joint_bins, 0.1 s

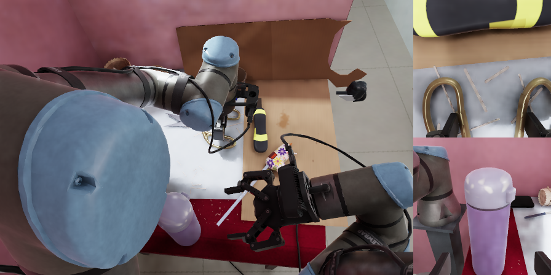R joints -45 -106 -154 42 140 -31, 222 23 161, -17 91 -38, 98 19 0, 88. L joints -100 -114 -112 -44 92 80, 514 74 8, 0 0 -100, -100 1 0, 73. Camera 75 -3 753, 47 14 -87, 15 -99 -7

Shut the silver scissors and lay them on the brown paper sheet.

128 128 128 128 128 128 254 128 128 128 127 128 128 189
